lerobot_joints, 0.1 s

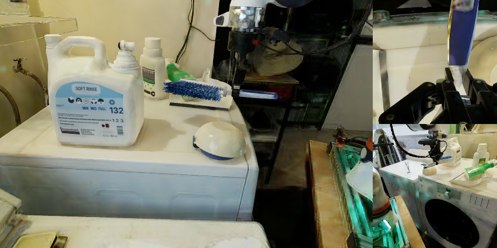R joints 12 -15 0 -135 2 121 -7, 448 103 128, -3 3 -100, -29 96 3, 18. Camera 336 723 339, 34 -81 -47, -91 -41 5
{"j1.pos": 12.1, "j2.pos": -15.2, "j3.pos": -0.1, "j4.pos": -134.9, "j5.pos": 1.8, "j6.pos": 120.8, "j7.pos": -6.5, "grip.pos": 21}

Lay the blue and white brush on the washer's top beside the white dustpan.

{"j1.pos": 10.5, "j2.pos": -7.6, "j3.pos": -2.1, "j4.pos": -131.4, "j5.pos": -0.5, "j6.pos": 125.9, "j7.pos": -11.1, "grip.pos": 0}
